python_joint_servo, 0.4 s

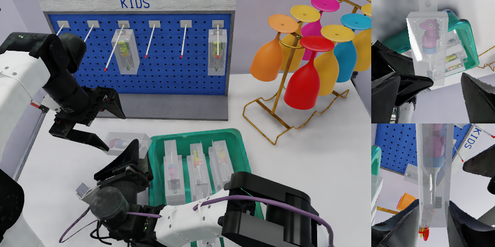R joints 77 128 80 42 68 -107, 276 142 190, 99 15 -3, -3 40 92, 29. L joints -6 98 101 -86 11 -78, 302 201 229, 9 -20 -98, 94 -32 15, 83. Camera -122 -4 751, 65 5 -76, 2 -100 -4
right.servo_j([1.337, 2.238, 1.399, 0.726, 1.190, -1.872])
right.gripper.move(0.029)
left.servo_j([-0.108, 1.705, 1.768, -1.509, 0.185, -1.368])
left.gripper.move(0.083)

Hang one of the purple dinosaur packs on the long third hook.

right.servo_j([1.337, 2.237, 1.398, 0.719, 1.177, -1.866])
right.gripper.move(0.016)
left.servo_j([-0.107, 1.706, 1.768, -1.515, 0.187, -1.368])
left.gripper.move(0.082)
